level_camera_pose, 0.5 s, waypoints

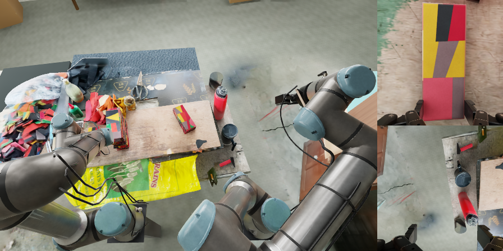R 382 622 461, -1 89 46, -100 -1 0, 87. L -522 1011 431, 0 100 0, 99 0 17, 62. Camera 1046, 0 86 50, 100 0 0
R596656365499589546400499500087 L370753358500600500599500517062

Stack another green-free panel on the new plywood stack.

R596656365499589546400499500088 L370756357500600500599500517030
